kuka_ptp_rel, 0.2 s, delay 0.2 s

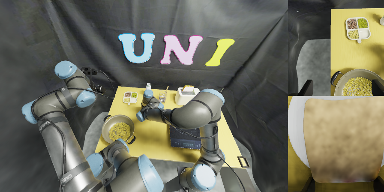R joints -43 -119 -106 -40 93 128, 500 57 16, 1 8 -100, -99 -16 -2, 87. L joints -46 -54 -111 -85 72 41, 375 365 420, 47 -1 -88, -2 -100 0, 88. Camera -119 25 962, 67 4 -74, 9 -100 2

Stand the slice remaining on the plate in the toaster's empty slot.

R: PTP_REL {A1 -0.17, A2 0.03, A3 -0.12, A4 0.10, A5 0.01, A6 -0.17}
